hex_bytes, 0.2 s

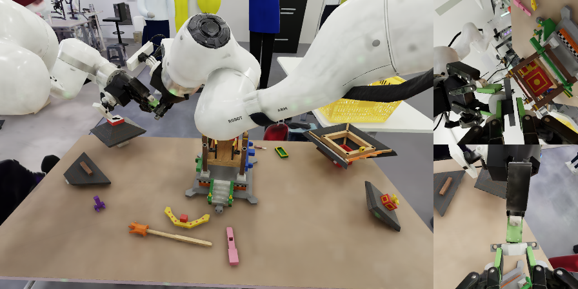R -141 305 624, -38 69 61, 44 -44 78, 36. L -169 320 650, 82 23 -52, 4 89 45, 23. Camera 577, 1 57 82, 100 -2 0

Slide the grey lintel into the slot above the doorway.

7F87FD80C8037F8812FF68008008007FC7FD80ABC7
